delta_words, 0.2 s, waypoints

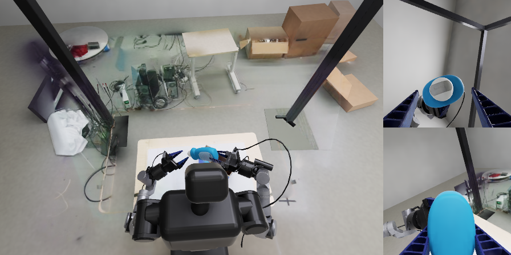R 114 1047 473, -90 0 45, 43 24 87, 51. L -50 1134 514, 80 -33 49, -46 -87 16, 74. Camera 1479, 0 85 53, 100 0 0

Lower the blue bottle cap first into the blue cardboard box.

R right 4 down 3 away 2 tipright 3 close 40 L left 21 down 12 away 2 tipaway 0 open 1
